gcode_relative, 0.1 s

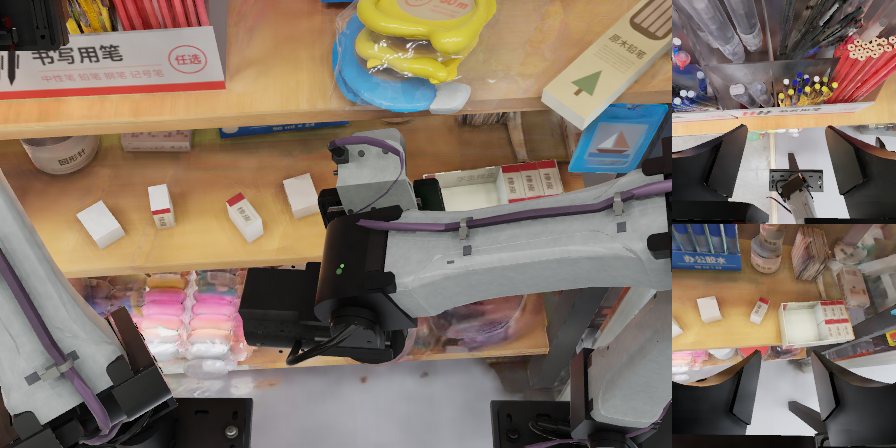R 167 -32 153, 92 -14 -37, -5 -96 26, 55. L 192 275 419, 84 0 -54, 0 -100 0, 87. Camera -249 6 853, 51 4 -86, 2 -100 -3

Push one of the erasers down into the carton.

T1 G91 G1 X9.9 Y3.5 Z-25.1 A0.9 B-1.0 C-2.0 S55.2
